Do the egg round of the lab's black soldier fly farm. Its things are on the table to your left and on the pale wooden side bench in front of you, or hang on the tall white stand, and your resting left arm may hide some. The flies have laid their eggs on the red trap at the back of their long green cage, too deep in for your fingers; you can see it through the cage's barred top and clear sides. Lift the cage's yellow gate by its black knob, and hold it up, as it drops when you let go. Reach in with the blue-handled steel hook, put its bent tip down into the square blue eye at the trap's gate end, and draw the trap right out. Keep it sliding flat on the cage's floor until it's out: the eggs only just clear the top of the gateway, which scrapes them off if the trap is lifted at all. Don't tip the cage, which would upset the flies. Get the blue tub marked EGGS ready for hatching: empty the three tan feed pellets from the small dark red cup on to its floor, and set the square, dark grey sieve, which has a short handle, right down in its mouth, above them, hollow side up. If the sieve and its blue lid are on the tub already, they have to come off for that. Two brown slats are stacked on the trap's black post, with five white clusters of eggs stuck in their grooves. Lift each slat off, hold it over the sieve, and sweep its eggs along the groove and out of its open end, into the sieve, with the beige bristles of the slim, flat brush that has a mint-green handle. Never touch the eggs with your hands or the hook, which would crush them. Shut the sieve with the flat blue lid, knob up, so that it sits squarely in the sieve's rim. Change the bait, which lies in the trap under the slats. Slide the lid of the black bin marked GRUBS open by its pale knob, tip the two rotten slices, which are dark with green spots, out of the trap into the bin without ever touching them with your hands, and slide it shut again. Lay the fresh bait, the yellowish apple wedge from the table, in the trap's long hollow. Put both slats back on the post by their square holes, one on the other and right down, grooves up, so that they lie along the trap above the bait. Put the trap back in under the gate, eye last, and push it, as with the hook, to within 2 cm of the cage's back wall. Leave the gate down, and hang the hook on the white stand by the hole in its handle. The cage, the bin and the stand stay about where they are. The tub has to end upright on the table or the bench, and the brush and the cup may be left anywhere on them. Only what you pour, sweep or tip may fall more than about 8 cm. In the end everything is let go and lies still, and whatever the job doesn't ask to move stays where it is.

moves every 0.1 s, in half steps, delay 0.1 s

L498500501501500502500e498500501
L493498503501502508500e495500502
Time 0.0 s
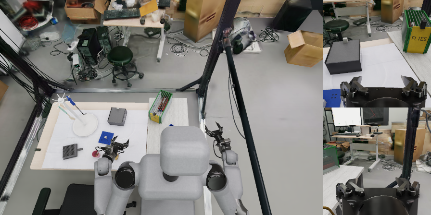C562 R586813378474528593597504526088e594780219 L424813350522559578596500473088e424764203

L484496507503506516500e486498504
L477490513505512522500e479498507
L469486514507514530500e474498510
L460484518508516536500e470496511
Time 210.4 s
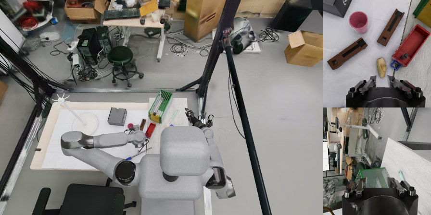C562 R539805402465544582517590459045e590802260 L454828347495597523597499525035e375727313

L497530519e516480535
L497534519500496500500e520474539
L492530521501496502500
L492530517
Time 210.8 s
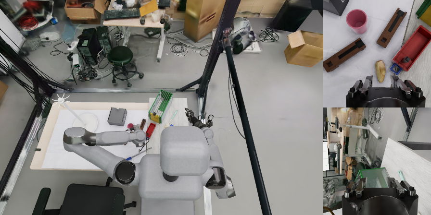C562 R539805402465544582517590459045e590802260 L454834351495597523596498528038e377725318

L495532513500498500500
L496534511e517494528
L497534508e518490531
L493526510
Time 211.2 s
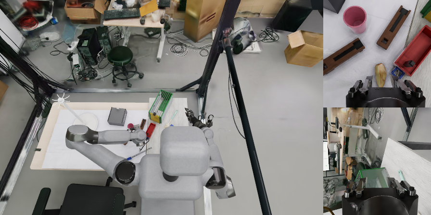C562 R539805402465544582517590459045e590802260 L454841353495597523596498529038e379725321

L494520507
L498514505
L499510503e512492517
L499506503501500502474e511490515
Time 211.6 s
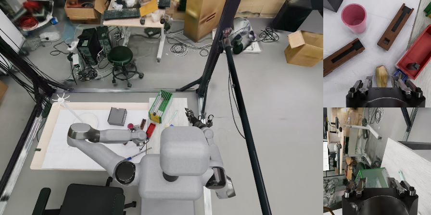C562 R539805402465544582517590459045e590802260 L453843354495597524596498529038e381725324

L498506501499500503474
L497502499498500501481
L497502499500500500487
L497502499500500500487
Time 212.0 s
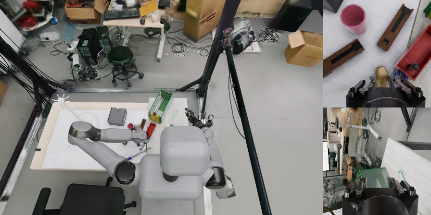C562 R539805402465544582517590459045e590802260 L453843354494597523596499529026e382724325

L497502499500500500487
L497496499
L497492499
L499482498
L500472500
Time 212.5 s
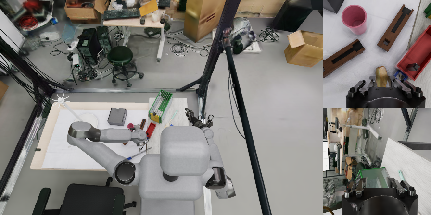C562 R539805402465544582517590459045e590802260 L453842353494597523596499529026e381723324

L501460502
L502452504
L503460503
L502470504
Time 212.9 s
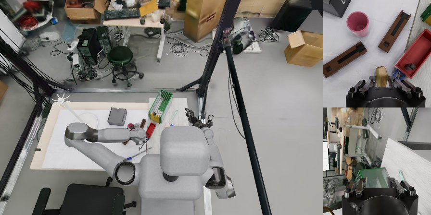C562 R539805402465544582517590459045e590802260 L453834354494597523596499529026e379720321

L501484502
L501492502
hold
hold
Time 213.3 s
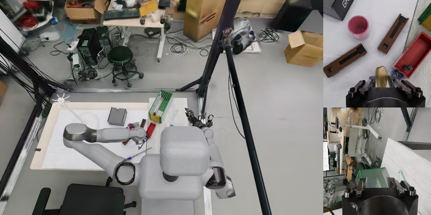C562 R539805402465544582517590459045e590802260 L453832354494597523596499529026e379719320

hold
L504498509500508500490
L508498518500516500490
L512498536500526500490
L514498546500534500490
L515498552503536501490
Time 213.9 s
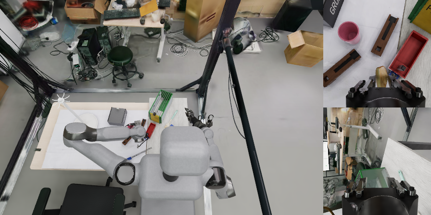C562 R539805402465544582517590459045e590802260 L456832358499597523599499511026e380717321

L515500552503538501490
L516500550502538499490
L512498551500536500490
L514498551501536502490
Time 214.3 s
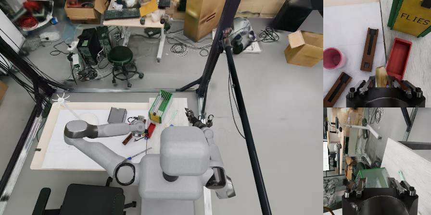C562 R539805402465544582517590459045e590802260 L460832367506597522598498483026e382715324

L517498552503536501490
L522500538502528499490
L525500530501522502490
L537502518501514502490e536482541
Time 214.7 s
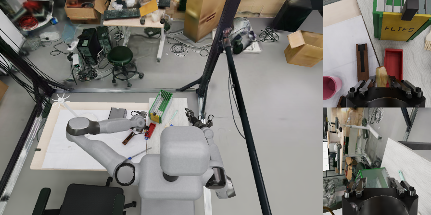C562 R539805402465544582517590459045e590802260 L464832374510597521592499462026e385713328

L544502511e539480544
L536510501
L526516499
L513526499
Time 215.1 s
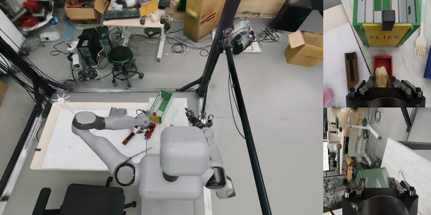C562 R539805402465544582517590459045e590802260 L471833375510597522592499460026e391712335

L504532500
L500532500e516502517
L499532498e518498516
L498522501
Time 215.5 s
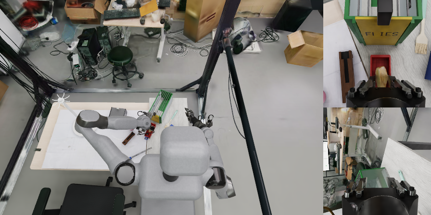C562 R539805402465544582517590459045e590802260 L472839375511597521592499460026e394714338

L497514503
L501508502500500500514
L501504502500500500506
hold
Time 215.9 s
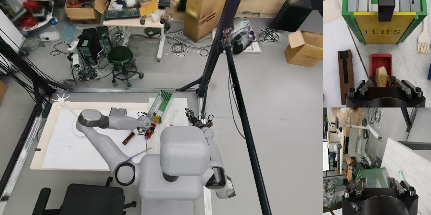C562 R539805402465544582517590459045e590802260 L472840375510597522592499460031e395714339

hold
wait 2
L500492500
L500482500
L500464500
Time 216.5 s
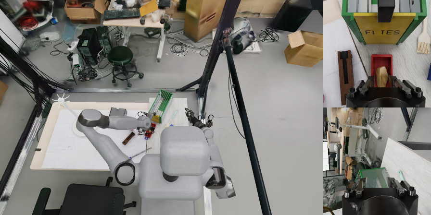C562 R539805402465544582517590459045e590802260 L472839375510597521592499460031e394712338

L500450500
L501416502502502499517
L501392502502502499517e486426465
L503402507502500499512e493428470
